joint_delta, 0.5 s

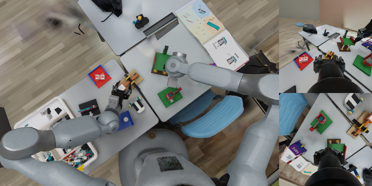R joints 37 61 -88 92 -14 4 -63, 533 -120 107, 24 -8 -97, 31 95 0, 5. L joints 144 36 -69 -121 -98 -16 -40, 476 144 108, 72 -27 -64, -32 -95 4, 60. Camera 257 85 1165, 14 -2 -99, -10 -100 0

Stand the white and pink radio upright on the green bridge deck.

R499501499500499499501518 L438435500528410622554511
